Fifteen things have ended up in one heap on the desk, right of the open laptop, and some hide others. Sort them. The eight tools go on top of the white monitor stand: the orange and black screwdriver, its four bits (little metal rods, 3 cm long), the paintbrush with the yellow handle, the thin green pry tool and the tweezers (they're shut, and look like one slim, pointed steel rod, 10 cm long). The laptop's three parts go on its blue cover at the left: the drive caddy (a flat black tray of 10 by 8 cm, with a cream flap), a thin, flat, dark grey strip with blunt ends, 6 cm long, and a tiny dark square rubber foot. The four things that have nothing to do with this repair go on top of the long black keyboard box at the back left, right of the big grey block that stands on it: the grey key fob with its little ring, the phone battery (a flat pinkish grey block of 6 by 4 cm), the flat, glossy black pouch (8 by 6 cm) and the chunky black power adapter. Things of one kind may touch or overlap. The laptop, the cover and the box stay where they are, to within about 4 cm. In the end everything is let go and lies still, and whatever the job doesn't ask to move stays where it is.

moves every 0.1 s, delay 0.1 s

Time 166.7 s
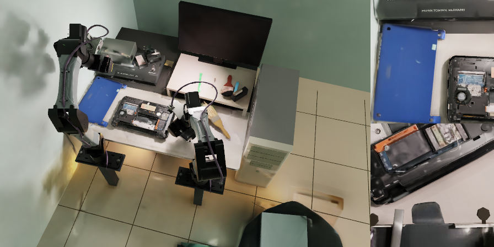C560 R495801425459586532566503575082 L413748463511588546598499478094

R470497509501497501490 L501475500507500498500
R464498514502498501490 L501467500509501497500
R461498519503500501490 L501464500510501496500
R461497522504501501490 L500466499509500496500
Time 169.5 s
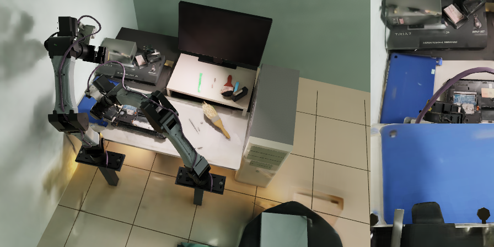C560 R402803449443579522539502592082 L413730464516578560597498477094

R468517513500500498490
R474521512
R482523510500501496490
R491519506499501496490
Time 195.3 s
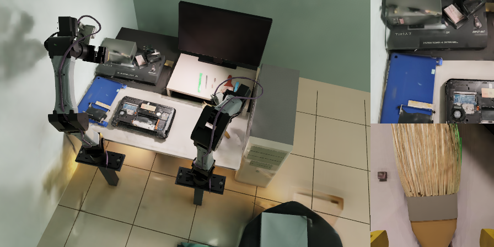C560 R541806437474591533584505553061 L413730464516578560597498477094

R494496504508496501500
R493499502507497502500
R493501501506497502500
R494498502506497502500
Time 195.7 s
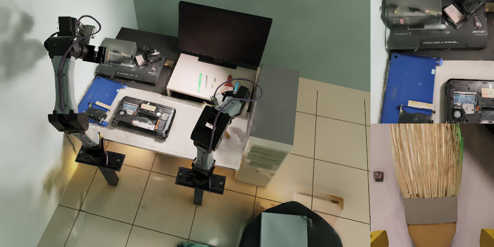C560 R541807437474590534584503555061 L413730464516578560597498477094

R494496503505497502500
R494494503505498502500
R493494502504498502500
R493495501504498503500
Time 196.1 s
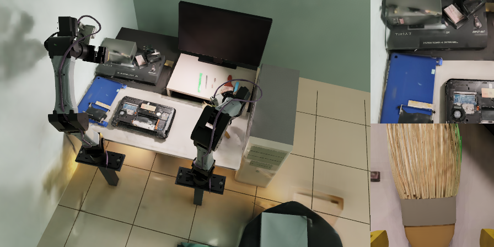C560 R541808437474590535583502555061 L413730464516578560597498477094

R492495500504498503500
R492495500504498503500
R492495500504498503500
R492494501504498503500
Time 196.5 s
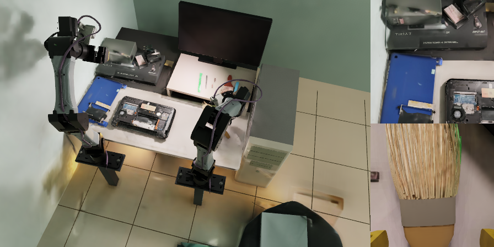C560 R541808437475590536583502555061 L413730464516578560597498477094

R492494501504498503500
R492494501504498503500
R492494501504498503500
R492494500503498503500
R492494500503498503500
R492494500503498503500
R492494500503498503500
R492494500503498503500
R493494500503498503500
R494495499503498502500
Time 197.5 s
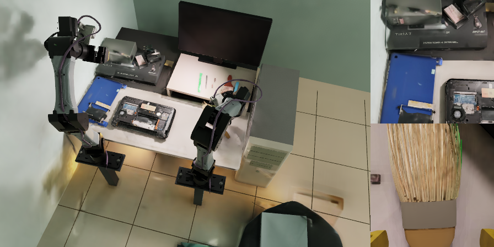C560 R541808438473589537583502555061 L413730464516578560597498477094

R496495499
R497495499
R499495500
R499496500
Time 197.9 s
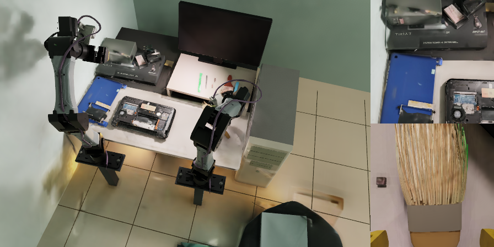C560 R540808438471588537583503556061 L413730464516578560597498477094

R499496500
R499496500
R499496499
R498504501
R496512503501498499500
R496518505
R497520507
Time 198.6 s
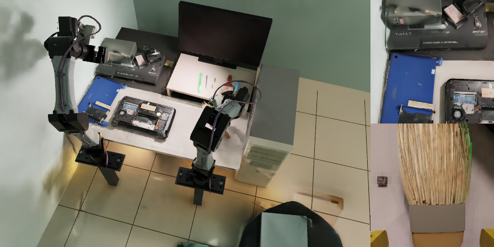C560 R539809437471588538582503556061 L413730464516578560597498477094

R499520507
R500519505
R501513505
R501508504
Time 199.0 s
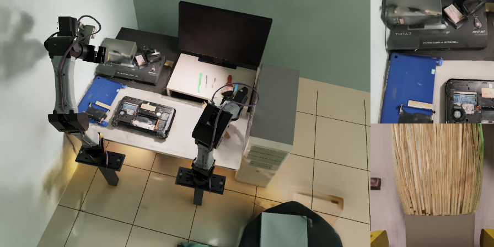C560 R538814438471588538582502558061 L413730464516578560597498477094

R501505504500500500460
R500504503500500500460
R499504502499500500460
R500504502499500500460
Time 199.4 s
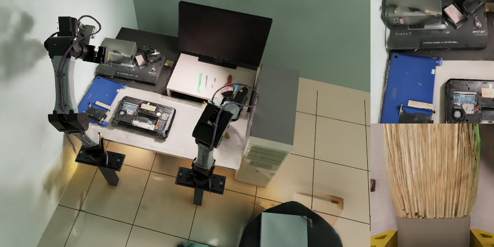C560 R539815438471588538582501558045 L413730464516578560597498477094

R500504502499500500460
R500498501
R500492501
R500482502
R500472503
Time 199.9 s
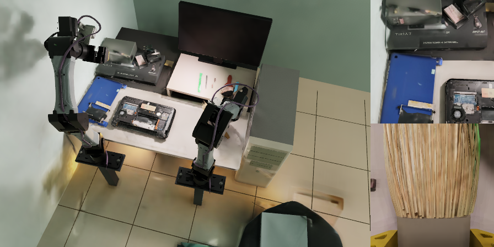C560 R538815438471588537582503558045 L413730464516578560597498477094

R501461506500502499490
R500455506500504499490
R498455506497509499490
R497458504494514499490
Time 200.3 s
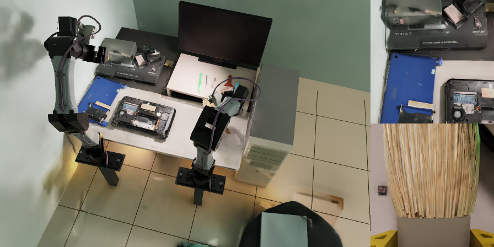C560 R539804440471588538583502556045 L413730464516578560597498477094

R497460504492519499490
R498461504491522498490
R500466504492522498490
R501470503493520498490
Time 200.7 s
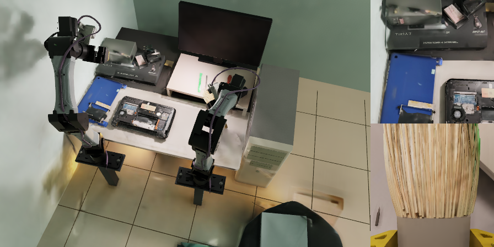C560 R536793442477590537589505544045 L413730464516578560597498477094

R504481500495515498490
R505488499497510497490
R505492500499506497490
R504492502500504497490
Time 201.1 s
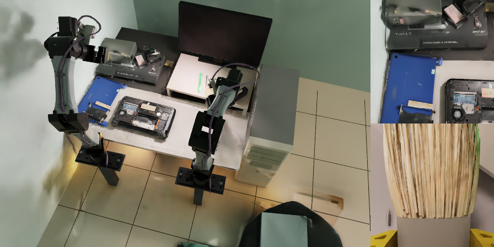C560 R536789442481592534594508533045 L413730464516578560597498477094

R504491503501503497490
R504491504502502496490
R504491505502502496490
R504491505503501496490
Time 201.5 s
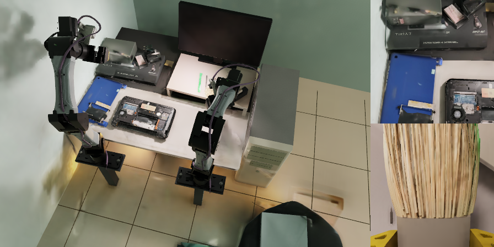C560 R536789442481593533595509531045 L413730464516578560597498477094

R504491505503501496490
R505490505503501496490
R505490505503501496490
R505490505503501496490
R505490505503501496490
R505490505503501496490
R504491505503501497490
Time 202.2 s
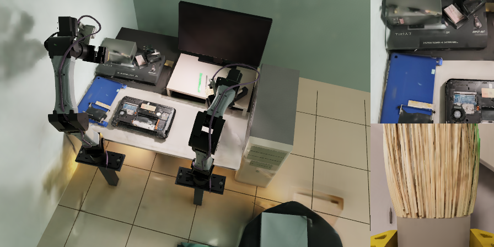C560 R536789442482593533595508530045 L413730464516578560597498477094

R502493504502501498490
R501497502
hold
hold
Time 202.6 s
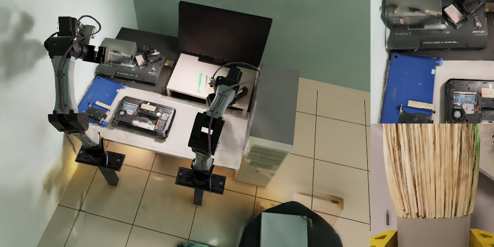C560 R537787443484592535595505530045 L413730464516578560597498477094

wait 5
R495500508500502499490
R491501514500503499490
R484502524499506499490
R482505531498510500490
R480509536497513500490
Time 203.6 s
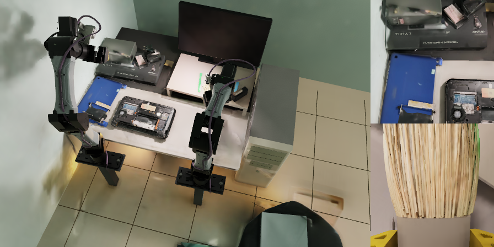C560 R532785447486592535596504529045 L413730464516578560597498477094

R481511538496514500490
R482511538497516499490
R483510539497516499490
R482510537498516499490
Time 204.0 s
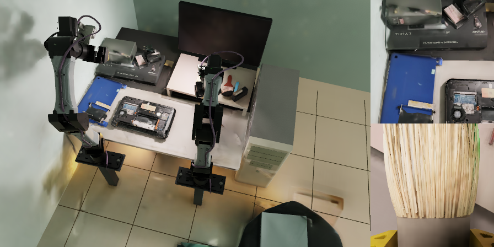C560 R524786458489593534598504520045 L413730464516578560597498477094

R482511537497516499490
R482512537497516499490
R481512537497516499490
R481514534496516498490
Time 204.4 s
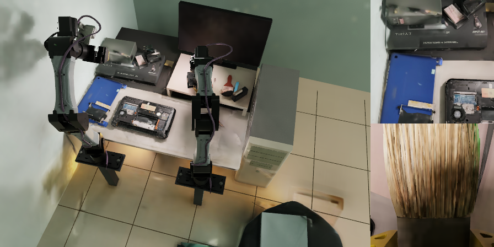C560 R516786469493594535599504509045 L413730464516578560597498477094

R481515532495516498490
R482516531495516498490
R483517530495516498490
R484519529495515497490
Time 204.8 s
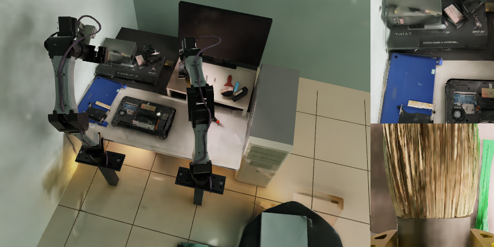C560 R506787483498593535600504496045 L413730464516578560597498477094

R484521530495514497490
R488527527494512497490
R493531522494510497490
R498532515493509496490
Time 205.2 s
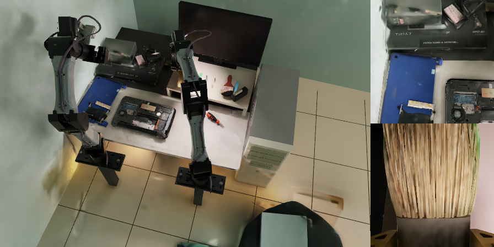C560 R499788494501593536599504485045 L413730464516578560597498477094

R502527507494506496490
R503525506495504496490
R503525504496503497490
R503526507496502497490
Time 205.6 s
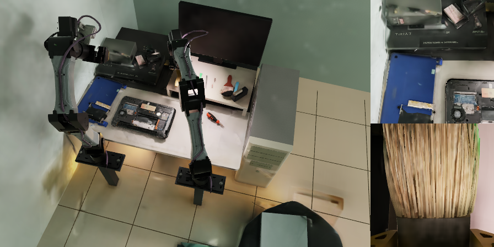C560 R497792498504594534598503480045 L413730464516578560597498477094

R503527507496502497490
R503525507496501497490
R504525503496501497490
R504525502497501497490
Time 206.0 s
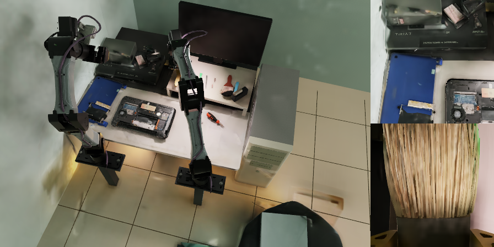C560 R497795500504594533598503479045 L413730464516578560597498477094

R504526501497501497490
R504528501497501497490
R504526501496501497490
R504523501497501497490
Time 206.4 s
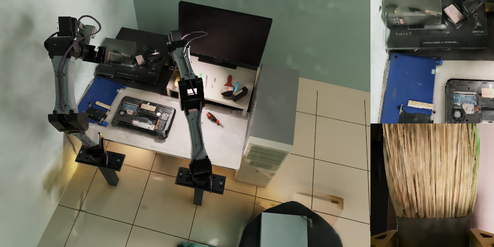C560 R497796500504594533598503479045 L413730464516578560597498477094

R504522501497501497490
R504521501497501497490
R504522500497501497490
R504522500497501497490
R504522500497501497490
R504521500496500497490
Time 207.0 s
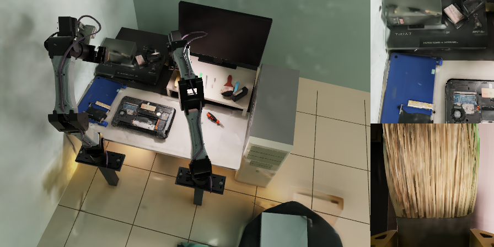C560 R497797500504594533598503479045 L413730464516578560597498477094

R504521499496500497490
R504520499496500497490
R504517499497500497490
R504516499497500498490
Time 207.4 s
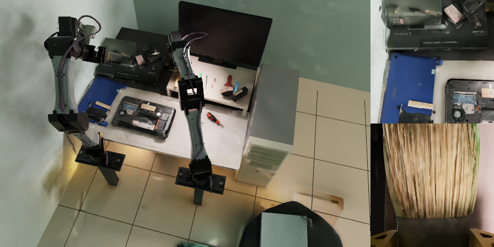C560 R497798500505594533598502479045 L413730464516578560597498477094

R503516499497500498490
R503516499497500498490
R503516499497500498490
R503516499497500498490
R503516499497500498490
R503515499497500498490
R502512499
R502506499
R502505498
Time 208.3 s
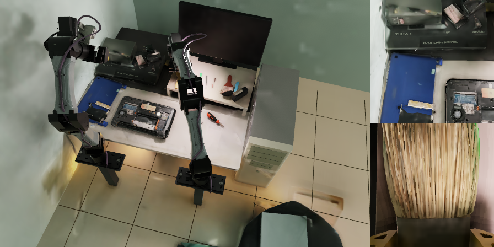C560 R498801501506595532598501478045 L413730464516578560597498477094

R501505498
R501504498
R501504497
R501504497
R501504497498500500514
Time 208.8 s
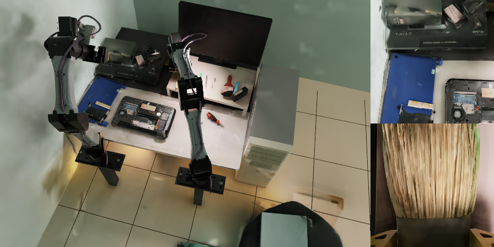C560 R498801501506595532598501478045 L413730464516578560597498477094

R501504497498500500514
R501505497498500500513
R501504497
R501504498
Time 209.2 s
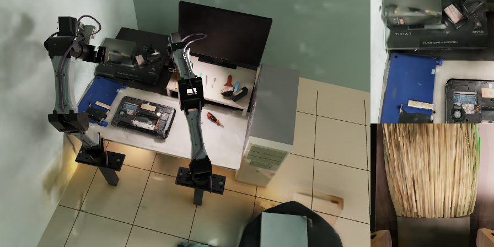C560 R498801501506595532598501478057 L413730464516578560597498477094

R501504498
R501496496
R501488495
R504479485498498500500
R507470477499497500500
R513469467499492500500
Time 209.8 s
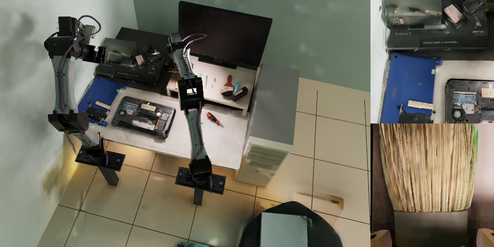C560 R498801499507595529598500478057 L413730464516578560597498477094

R518463461500488501500
R521462464503483502487
R525467469505480503487
R526476471504478503492
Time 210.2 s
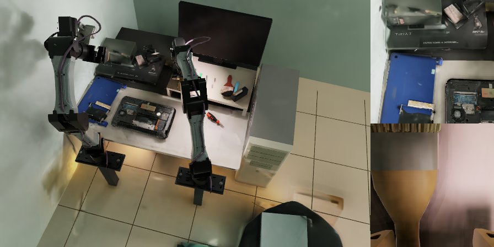C560 R503797486505597524599497489049 L413730464516578560597498477094

R523481471504476503500
R521482471504474503500
R520481470505473504500
R520480470505473504500
